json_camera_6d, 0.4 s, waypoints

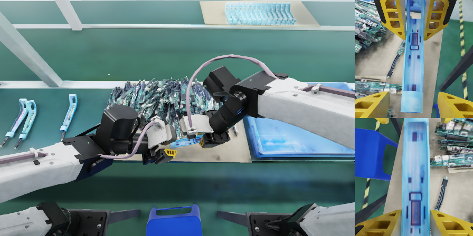R 76 65 495, -39 53 75, -20 -85 49, 24. L -18 81 484, 83 10 55, 21 85 -48, 46. Camera 559, -1 -49 -87
{"right": {"position": [0.076, 0.065, 0.495], "rotation": [-0.899, -0.036, -0.436, -0.204, -0.848, 0.490], "gripper": 0.024}, "left": {"position": [-0.018, 0.081, 0.484], "rotation": [0.518, -0.519, -0.681, 0.214, 0.849, -0.484], "gripper": 0.046}}

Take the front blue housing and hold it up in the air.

{"right": {"position": [0.076, 0.065, 0.495], "rotation": [-0.899, -0.047, -0.436, -0.198, -0.844, 0.499], "gripper": 0.016}, "left": {"position": [-0.018, 0.081, 0.484], "rotation": [0.521, -0.511, -0.684, 0.199, 0.852, -0.484], "gripper": 0.009}}
